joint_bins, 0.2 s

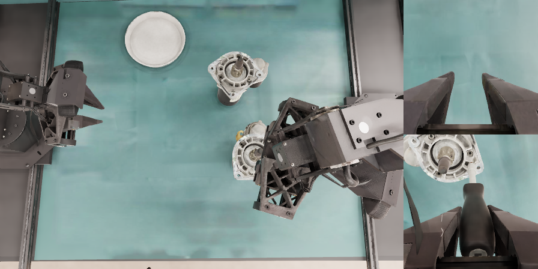R joints 17 5 -20 0 102 -146, -117 -99 321, -1 5 -100, -96 28 2, 22. L joints -1 -44 56 2 43 -2, 1 220 173, 0 -57 -82, -100 1 -1, 24. Camera -164 13 799, 19 -2 -98, 1 -100 2

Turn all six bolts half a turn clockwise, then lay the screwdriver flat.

128 128 128 128 128 128 0 128 128 128 128 128 128 90
